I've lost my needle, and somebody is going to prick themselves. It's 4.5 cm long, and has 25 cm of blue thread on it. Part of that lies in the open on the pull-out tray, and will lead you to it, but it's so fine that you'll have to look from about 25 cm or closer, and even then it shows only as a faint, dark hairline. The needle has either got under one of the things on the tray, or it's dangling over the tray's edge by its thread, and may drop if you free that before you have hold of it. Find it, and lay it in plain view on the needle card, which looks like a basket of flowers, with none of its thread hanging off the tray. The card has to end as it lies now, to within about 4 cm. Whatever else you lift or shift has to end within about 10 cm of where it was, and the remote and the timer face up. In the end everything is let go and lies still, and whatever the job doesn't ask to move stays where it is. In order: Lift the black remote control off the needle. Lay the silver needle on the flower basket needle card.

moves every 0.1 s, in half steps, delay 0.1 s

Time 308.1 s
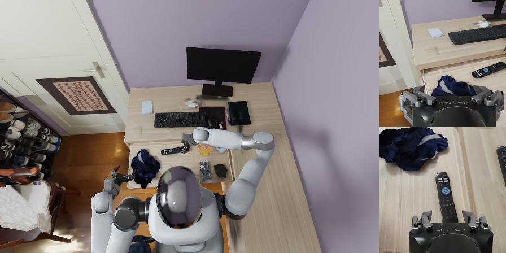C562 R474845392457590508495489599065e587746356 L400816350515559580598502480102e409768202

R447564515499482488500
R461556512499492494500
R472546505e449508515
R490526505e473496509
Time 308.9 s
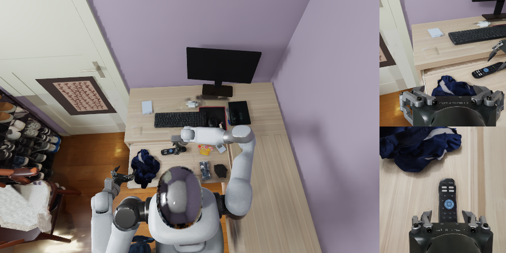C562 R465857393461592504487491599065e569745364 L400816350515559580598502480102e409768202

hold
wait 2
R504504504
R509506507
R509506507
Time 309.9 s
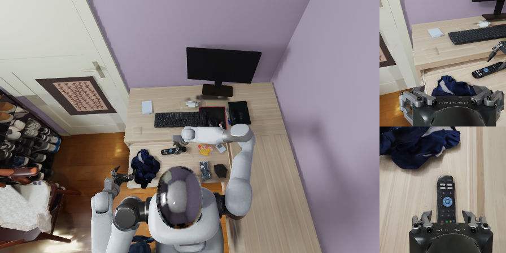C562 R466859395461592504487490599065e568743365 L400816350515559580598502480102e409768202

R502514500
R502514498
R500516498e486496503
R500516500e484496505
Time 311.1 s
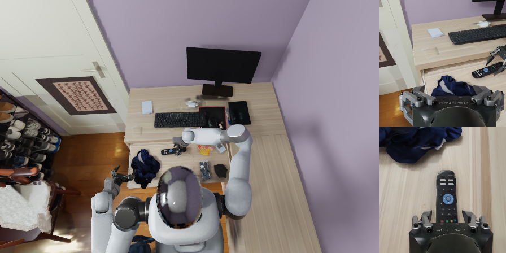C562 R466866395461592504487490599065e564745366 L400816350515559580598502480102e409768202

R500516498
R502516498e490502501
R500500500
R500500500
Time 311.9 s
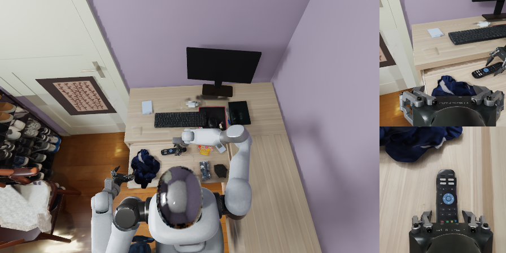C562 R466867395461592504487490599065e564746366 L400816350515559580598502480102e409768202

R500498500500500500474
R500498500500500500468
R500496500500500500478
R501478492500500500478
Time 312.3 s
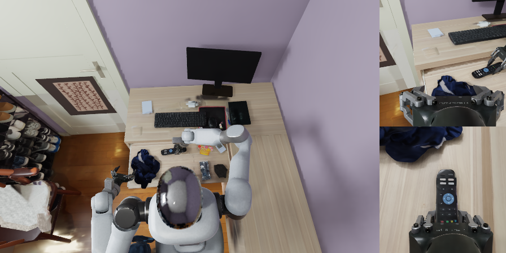C562 R466867395461592504487490599047e565745366 L400816350515559580598502480102e409768202

R501458484500500500478
R500462452500508502490
R503476423500514502490
R503506407496510502490e525504492
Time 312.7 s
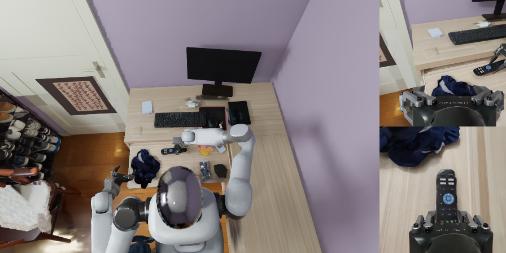C562 R467861392462592508492488599047e568743365 L400816350515559580598502480102e409768202

R499524420496508502490e506508497
R504530453
R499528472
R499516488498498500514
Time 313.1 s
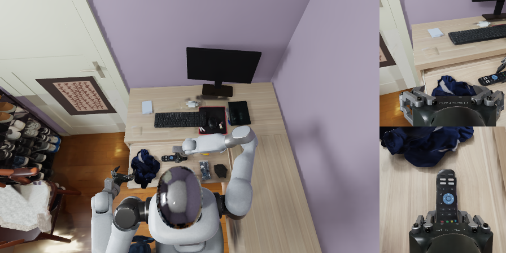C562 R468865380462592508498490599047e571745364 L400816350515559580598502480102e409768202

R500508496500500500514e479476510
R500502502500500500512e483474510
R504500502
hold
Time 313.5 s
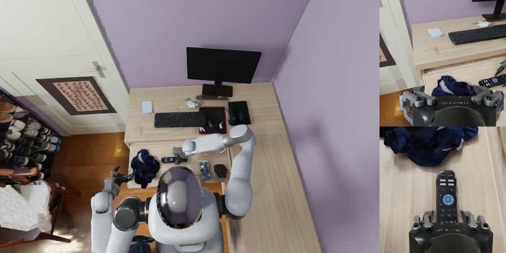C562 R468867378462592507497491600059e568744365 L400816350515559580598502480102e409768202

hold
hold
hold
R502480500
R502460502
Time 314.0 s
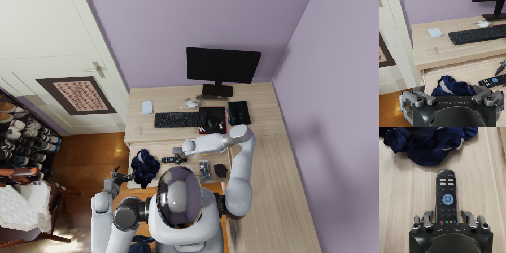C562 R468867378462592508497491600059e569743365 L400816350515559580598502480102e409768202

R520458522498502500489
R538468539496502500489e514444503
R553484555494504501475e512448501
R562496566494504499481
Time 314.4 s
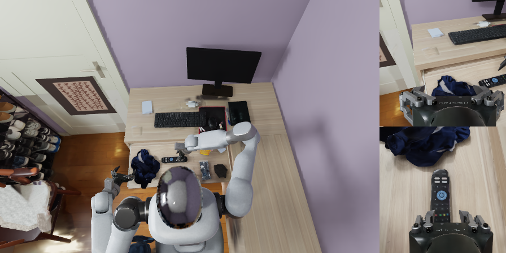C562 R473860383461592505498494600048e571736365 L400816350515559580598502480102e409768202

R560510563494506499480
R552516557496506498489
R538522541496506498493
R527524530
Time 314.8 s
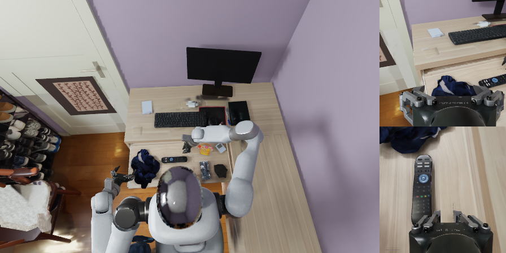C562 R484862395462593502502499600025e574733365 L400816350515559580598502480102e409768202

R513518513
R507506505
R500500498
hold
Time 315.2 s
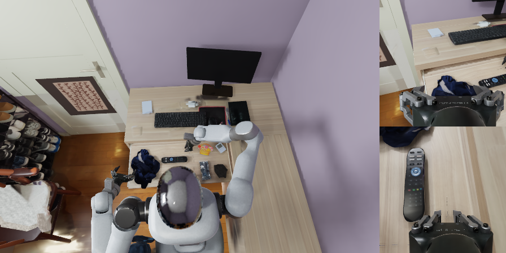C562 R486864396462593502503499600025e573734365 L400816350515559580598502480102e409768202

R486508499498498500500
R474514500
R476518502
R486518501498500500500
R494516503
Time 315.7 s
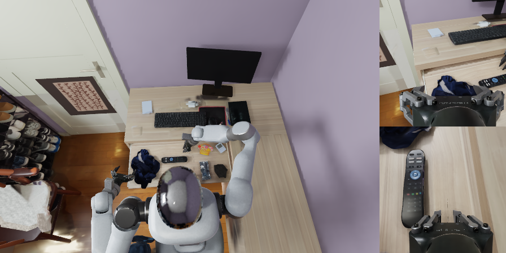C562 R482867396462593500502501600025e570737366 L400816350515559580598502480102e409768202

R496512500
R498508500500500500476
R500508498500500498476
R499508494498498498486
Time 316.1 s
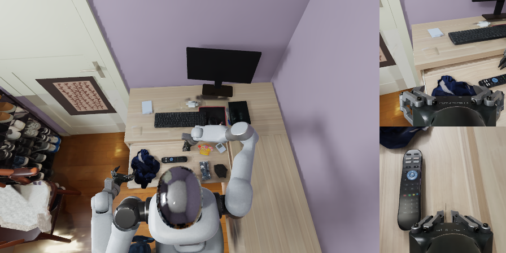C562 R482868397462593500502500600008e569738366 L400816350515559580598502480102e409768202

R500504496
R502504498
R502504496
R502504496
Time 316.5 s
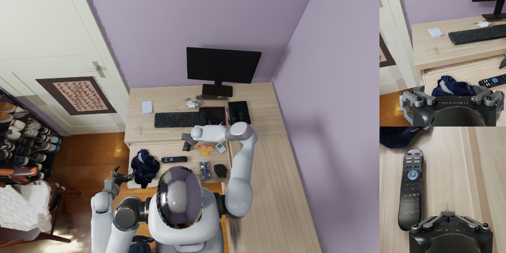C562 R481868397462593500502501600001e569737366 L400816350515559580598502480102e409768202

R502504498
R502504498
R502504498
R506484497
R512466497
R520448500500516502500
R528442501500530502500
R540456494500532502500
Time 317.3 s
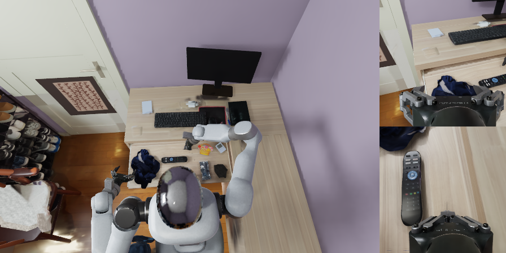C562 R486862398463593503510501599001e574734364 L400816350515559580598502480102e409768202

R546466494500532502500
R554482493498534502500e556482475
R556490495500536502500e548482475
R560496496500534500500
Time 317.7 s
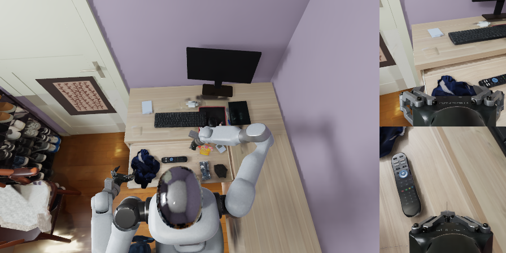C562 R496857398465593513536501593001e587731359 L400816350515559580598502480102e409768202

R560500492498534500500
R558500495500534502500
R556502493500534502500e538494472
R554508493498536502500e530494477
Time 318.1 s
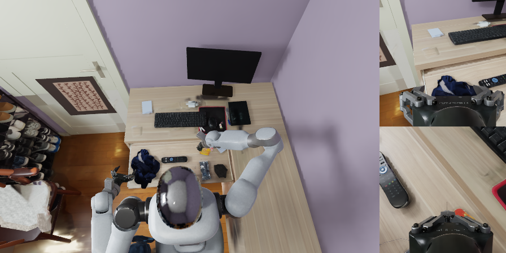C562 R510858398470593522559500581001e597732353 L400816350515559580598502480102e409768202

R554512497500534500500
R550524497500528502500
R539536492498522502500
R526532496498512500500
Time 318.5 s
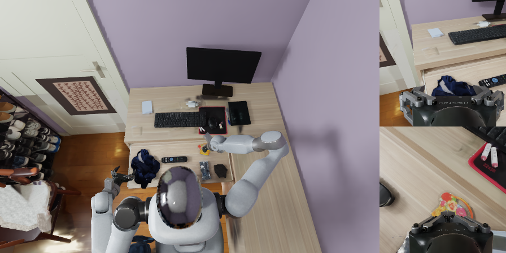C562 R521862398475593528575500566001e602733349 L400816350515559580598502480102e409768202

R518526502
R509512505
R504504502
R498498504
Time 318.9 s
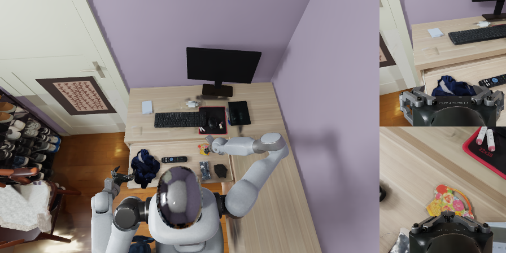C562 R524867397476593528577501563001e602735348 L400816350515559580598502480102e409768202

R498498504
R500498504
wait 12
R500500500500500500514
R500500500500500500514
R500496500500500500517
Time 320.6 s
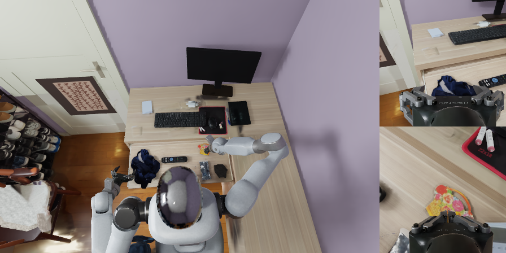C562 R524867398476593528578501563006e602735348 L400816350515559580598502480102e409768202

R500494500500500500509
R500472500500500500509
R502450496500500500505
R516428495500498502520
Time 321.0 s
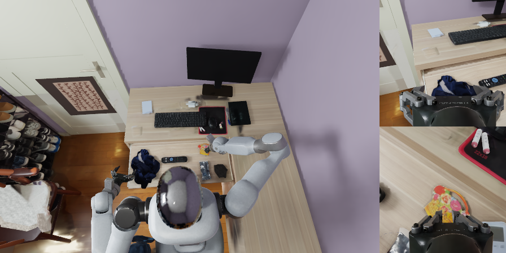C562 R525863398477593529578500563021e604733346 L400816350515559580598502480102e409768202

R531418489500498502518e541440462
R549420489500500500528e546438450
R557424485500500500520
R555436487500500500525
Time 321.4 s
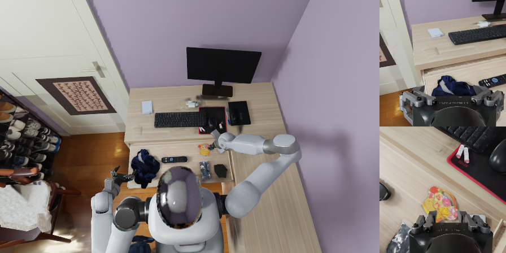C562 R533848398476593529578500563048e612723338 L400816350515559580598502480102e409768202

R547444488500500500516
R535454489500498500510e519458462
R529464491e512458473
R515480493
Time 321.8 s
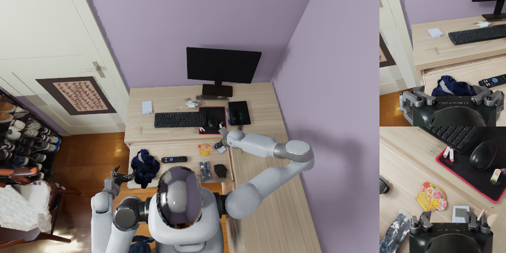C562 R543837396476593529578500563068e619716328 L400816350515559580598502480102e409768202

R503494494
R495502490
R495502492
R495502492
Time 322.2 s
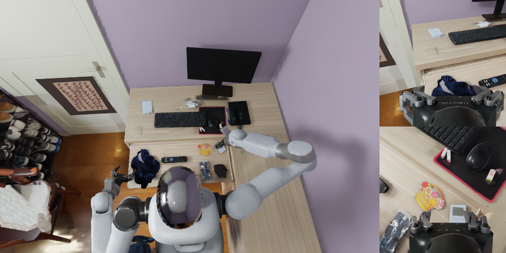C562 R545835396476593529578500563069e619714327 L400816350515559580598502480102e409768202

R497502492
R497502494
R498500496
hold
hold
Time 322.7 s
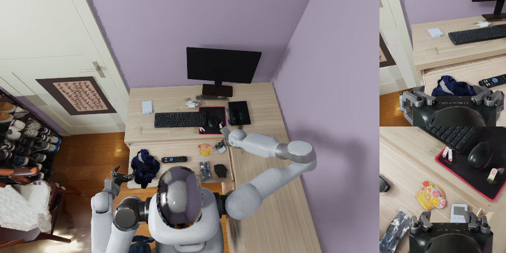C562 R544835396476593529578500563069e619714327 L400816350515559580598502480102e409768202

hold
hold
hold
hold
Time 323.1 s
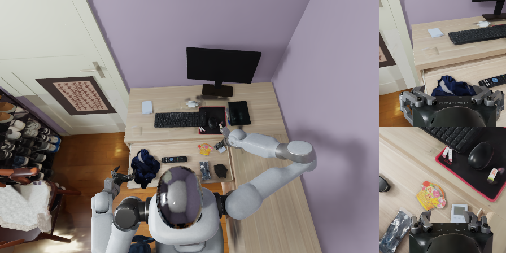C562 R544835396476593529578500563069e619714327 L400816350515559580598502480102e409768202

hold
hold
hold
hold
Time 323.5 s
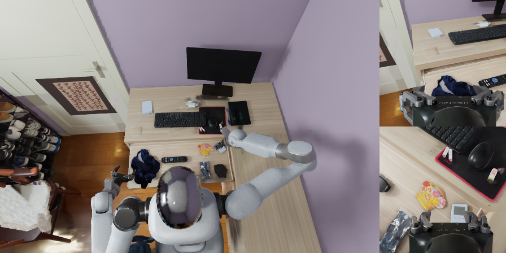C562 R544835396476593529578500563069e619714327 L400816350515559580598502480102e409768202

hold
hold
hold
hold
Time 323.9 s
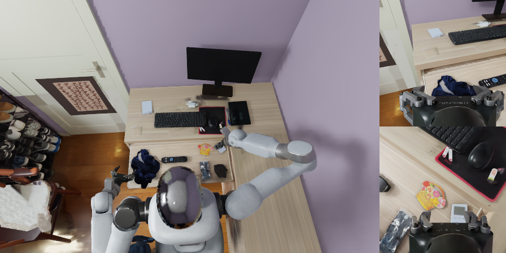C562 R544835396476593529578500563069e619714327 L400816350515559580598502480102e409768202

done
